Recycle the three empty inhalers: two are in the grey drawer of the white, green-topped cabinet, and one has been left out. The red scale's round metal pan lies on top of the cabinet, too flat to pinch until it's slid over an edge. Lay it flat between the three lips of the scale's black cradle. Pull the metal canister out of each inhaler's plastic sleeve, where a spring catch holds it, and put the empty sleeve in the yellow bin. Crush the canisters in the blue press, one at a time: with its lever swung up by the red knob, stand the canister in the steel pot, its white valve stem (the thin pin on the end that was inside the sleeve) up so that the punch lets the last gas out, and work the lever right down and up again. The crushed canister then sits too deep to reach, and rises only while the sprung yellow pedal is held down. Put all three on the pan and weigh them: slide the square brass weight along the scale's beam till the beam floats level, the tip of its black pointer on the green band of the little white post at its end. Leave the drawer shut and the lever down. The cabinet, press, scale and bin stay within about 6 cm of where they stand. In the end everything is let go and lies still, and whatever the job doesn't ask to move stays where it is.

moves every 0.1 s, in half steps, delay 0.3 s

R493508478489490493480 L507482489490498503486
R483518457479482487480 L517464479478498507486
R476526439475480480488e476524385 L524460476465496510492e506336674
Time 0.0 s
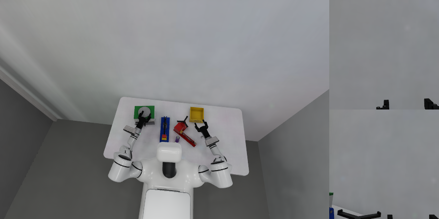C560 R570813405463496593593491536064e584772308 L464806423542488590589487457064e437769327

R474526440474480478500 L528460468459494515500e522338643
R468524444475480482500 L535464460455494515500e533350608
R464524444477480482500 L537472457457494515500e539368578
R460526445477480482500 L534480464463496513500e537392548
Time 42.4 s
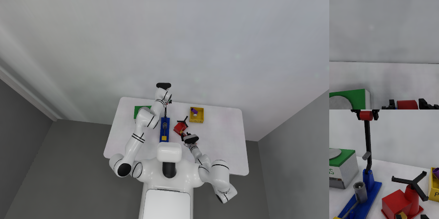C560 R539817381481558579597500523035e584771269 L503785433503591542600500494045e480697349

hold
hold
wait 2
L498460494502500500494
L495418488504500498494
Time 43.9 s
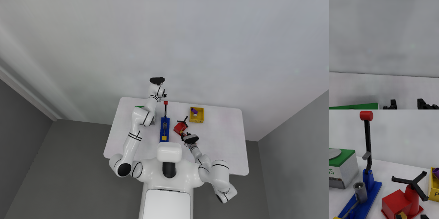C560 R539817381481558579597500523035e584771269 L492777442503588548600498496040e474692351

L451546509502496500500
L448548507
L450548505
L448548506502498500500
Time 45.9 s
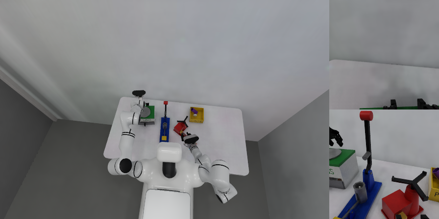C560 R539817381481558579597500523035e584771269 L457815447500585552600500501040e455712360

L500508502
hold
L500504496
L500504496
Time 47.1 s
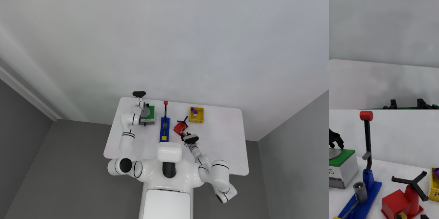C560 R539817381481558579597500523035e584771269 L457817448500585553600500501039e456714360

L501502486
L500502474
L502502468
L502502468
L502502468
L502502468
L502502468
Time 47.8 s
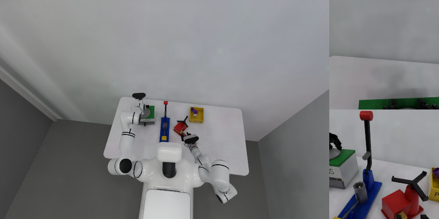C560 R539817381481558579597500523035e584771269 L457817443499585553600500501039e456710360

L502502468
L500472476502504506490
L501440484507508512490
L503442490517514519494
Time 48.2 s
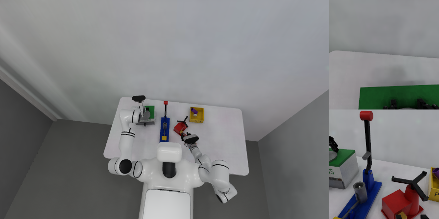C560 R539817381481558579597500523035e584771269 L457817437500585553600500501039e457704359

L505460488524520524500
L508486467520522527500
L510486469520522527500
L510484469522522527500
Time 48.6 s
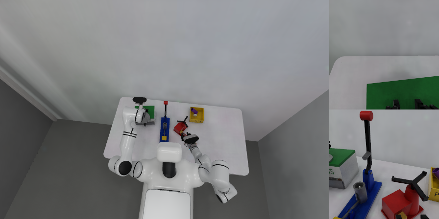C560 R539817381481558579597500523035e584771269 L456811431494582558599511495030e464697356

L512486467522524529500
L510488465520524529500
L512488465520524529500
L510488465520522529500
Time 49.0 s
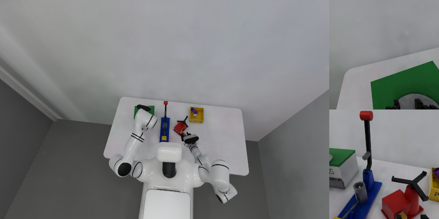C560 R539817381481558579597500523035e584771269 L455809421487570570592534483030e482702349

L512490465520524527500
L512492467520524527500e526568468
L510496467520524527500e503562488
L500500500500500500500
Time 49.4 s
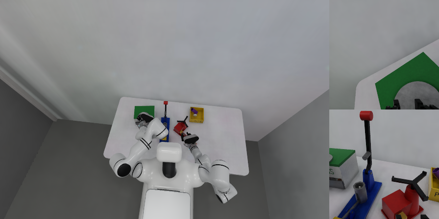C560 R539817381481558579597500523035e584771269 L455807414485559579582552477030e493712342

L500500500500500500500
L517446539522512506500
L522492503508512505500
L508496505
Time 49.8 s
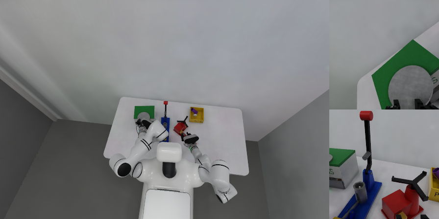C560 R539817381481558579597500523035e584771269 L452805412483553583576560477030e494717341

L511494507
L511494507e507502491
L511494507
L508496505
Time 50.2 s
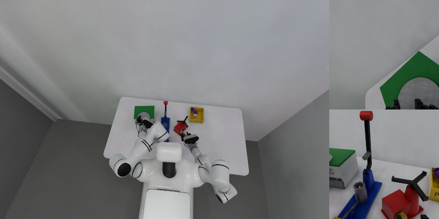C560 R539817381481558579597500523035e584771269 L454805411485551585573563475030e495719339

L504496506
L502496504
hold
hold
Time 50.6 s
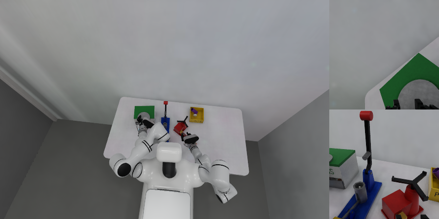C560 R539817381481558579597500523035e584771269 L455805412486550585574563475030e496719339

hold
hold
hold
L497502492502514502500
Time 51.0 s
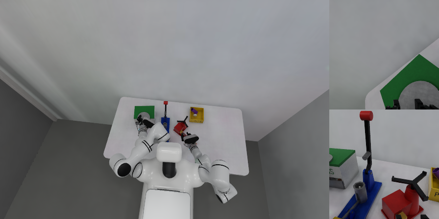C560 R539817381481558579597500523035e584771269 L455805412486550586574563475030e495720339

L495502486504530502500
L486514471502536506500e441562542
L488518469503536508500e427564545
L480514467509526509500
L480510467515522515500
L488518465519520519500e444568502
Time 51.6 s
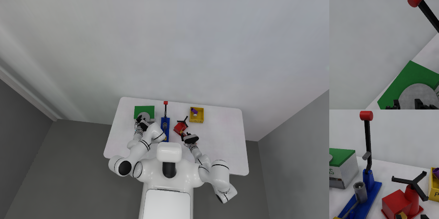C560 R539817381481558579597500523035e584771269 L456804410505546589564566462030e489730343

L486518467521514521500e436560502
L482520475523510520500
L485520483523512520500
L489526485523514520500
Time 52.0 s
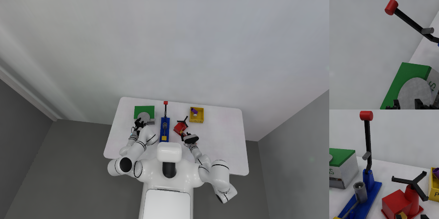C560 R539817381481558579597500523035e584771269 L454805405516535592548579461030e477744345

L491528487523514520500
L491530489521512521500
L491530491523512520500e434544472
L494520494513506509500e447522488
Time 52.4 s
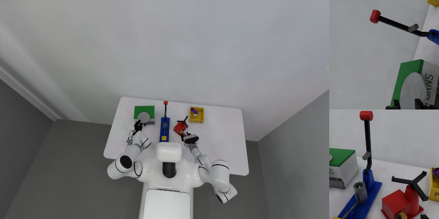C560 R539817381481558579597500523035e584771269 L452809402522520595529592474030e466755342

L484514497511504507500
L492512501515508515500
L490522495513506513500
L490512497506504506500e459510487
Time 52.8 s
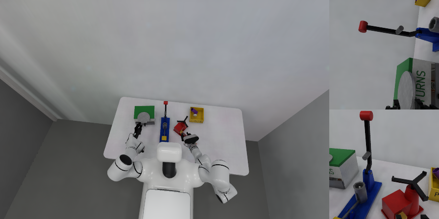C560 R539817381481558579597500523035e584771269 L452813401528510595516598485030e455763337

L488512497507502508500e457508487
L490508503513506511500
L490516499513506511500
L488514497511504511500
